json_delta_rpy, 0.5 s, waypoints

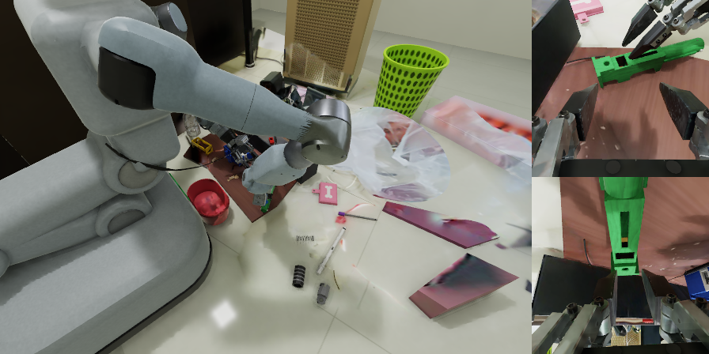R 387 -99 73, 54 42 -73, -61 79 0, 25. L 369 -15 105, 24 -76 -60, -95 -31 0, 59. Camera -97 -660 893, 43 53 -74, 77 -63 0

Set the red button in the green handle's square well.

{"right": {"position": {"x": 129.4, "y": 143.3, "z": 59.1}, "rotation": {"roll": -8.4, "pitch": 10.5, "yaw": 21.2}, "grip": 0.26}, "left": {"position": {"x": 0.0, "y": -0.2, "z": 0.1}, "grip": 0.59}}
